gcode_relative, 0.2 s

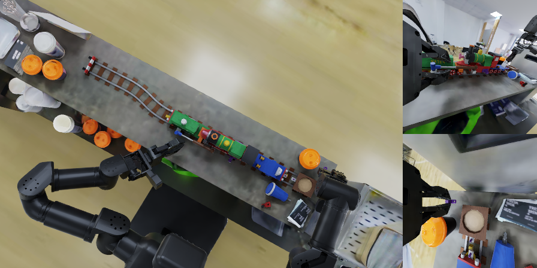R 619 -392 62, 27 -10 -96, -17 98 -15, 10. L 400 206 90, 77 -47 -42, -50 -4 -87, 24. Camera 389 102 1438, 6 4 -100, 52 -85 0

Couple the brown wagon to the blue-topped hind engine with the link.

T1 G91 G1 X0.0 Y-0.3 Z21.8 A0.0 B0.0 C0.0 S0.0
T2 G91 G1 X0.0 Y0.0 Z0.0 A0.0 B0.0 C0.0 S24.1
